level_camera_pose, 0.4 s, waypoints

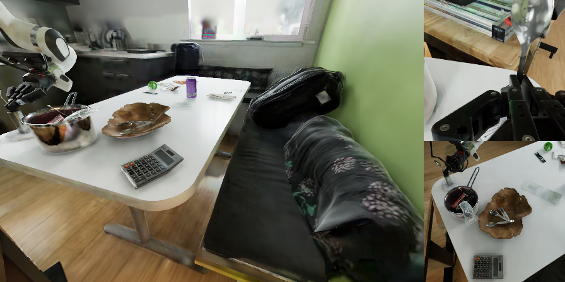R -677 208 563, -8 43 -90, -100 0 10, 9. Camera 314, 1 50 86, 100 -3 0
R331552391492543410400500510009

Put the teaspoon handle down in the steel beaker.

R331552391491544410400500510048
